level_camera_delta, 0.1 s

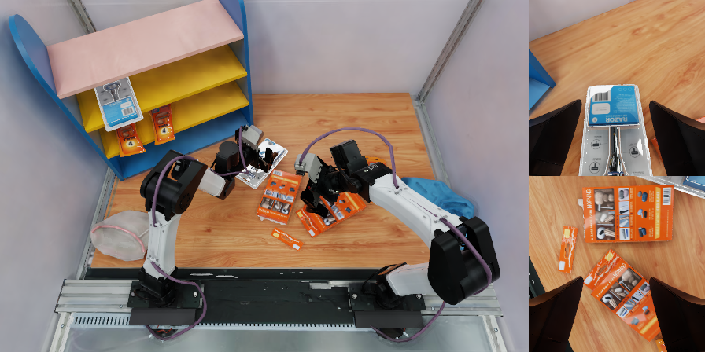R 117 835 415, -64 74 22, 35 1 94, 90. L -22 888 629, 64 15 75, 76 0 -65, 89. Camera 961, -2 86 50, 100 3 0

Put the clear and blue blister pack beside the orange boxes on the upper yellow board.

L500523505500500501501
